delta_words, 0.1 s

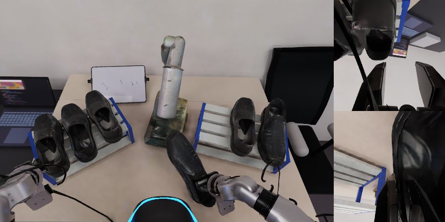R 162 721 244, -11 89 43, -92 7 -38, 6. L -385 573 228, -44 68 59, -82 -5 -56, 34. Camera 837, 2 79 61, 100 -2 0

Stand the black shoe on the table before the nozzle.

R left 18 down 7 away 3 tipnear 6 ccw 7 tipright 2 close 6 L right 0 open 1
